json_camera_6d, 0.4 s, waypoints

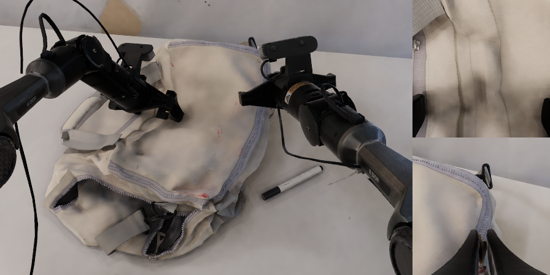R 124 -107 768, -18 -36 92, 97 -21 11, 8. L -97 -53 837, 46 33 82, 83 18 -53, 99. Camera 730, 0 -57 -82
{"right": {"position": [0.124, -0.107, 0.768], "rotation": [-0.154, -0.908, -0.389, 0.972, -0.211, 0.107], "gripper": 0.008}, "left": {"position": [-0.097, -0.053, 0.837], "rotation": [0.323, -0.926, 0.194, 0.828, 0.177, -0.532], "gripper": 0.099}}

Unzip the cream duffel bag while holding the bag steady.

{"right": {"position": [0.132, -0.141, 0.784], "rotation": [-0.134, -0.894, -0.428, 0.977, -0.192, 0.096], "gripper": 0.000}, "left": {"position": [-0.098, -0.039, 0.844], "rotation": [0.345, -0.911, 0.225, 0.828, 0.183, -0.531], "gripper": 0.099}}
